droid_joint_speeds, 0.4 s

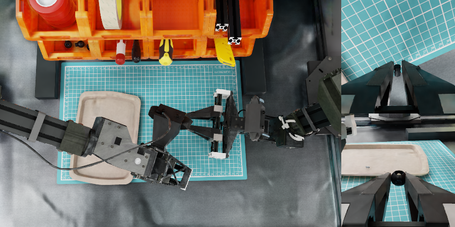R joints 24 33 57 32 -90 0, -58 -64 73, 13 99 1, 99 -13 0, 13. L joints -19 31 -3 1 54 -86, -162 -3 32, -5 -13 -99, -40 -91 14, 6. Camera -176 -5 800, 18 -4 -98, -3 -100 3

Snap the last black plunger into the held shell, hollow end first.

[0.00, 0.00, 0.00, 0.00, 0.00, 0.00, 1.00, 0.08, -0.35, 0.60, 0.04, -0.80, 0.50, 1.00]
